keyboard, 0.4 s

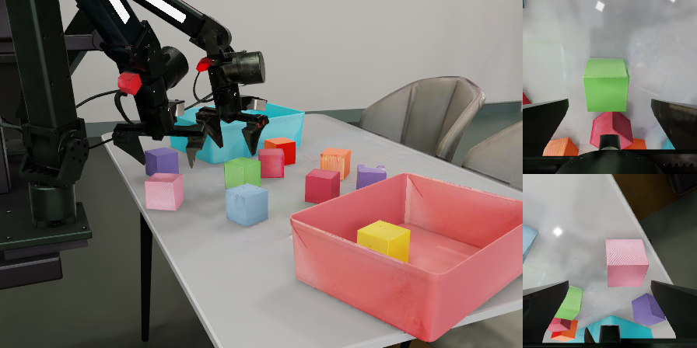R -185 305 1024, 7 90 43, -98 -1 19, 97. L -58 317 1179, 15 97 17, -76 0 65, 97. Camera 415, 0 31 95, 100 0 0

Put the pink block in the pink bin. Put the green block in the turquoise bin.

R> a14 f10 w13 q1 L> d1 f5 s4 x1
